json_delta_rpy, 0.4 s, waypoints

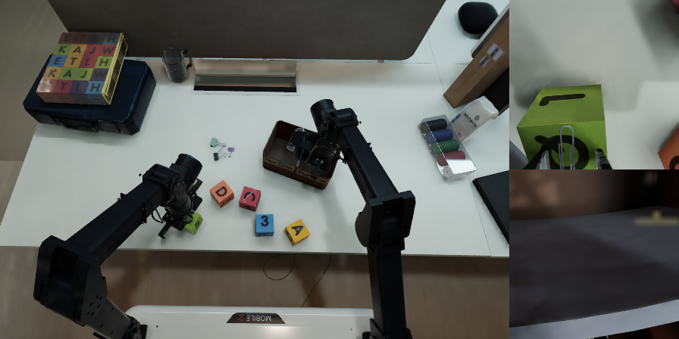R 483 -177 43, 7 2 -100, 91 -42 6, 18. L 300 192 58, -1 1 -100, 87 -48 -1, 27. Camera 55 -1 895, 42 2 -91, 3 -100 0

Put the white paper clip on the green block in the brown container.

{"right": {"position": {"x": 0.5, "y": -0.1, "z": 0.4}, "rotation": {"roll": 0.0, "pitch": -0.1, "yaw": 0.0}}, "left": {"position": {"x": 0.7, "y": 0.5, "z": 0.3}, "rotation": {"roll": -0.5, "pitch": 0.4, "yaw": -0.5}, "grip": 0.00}}
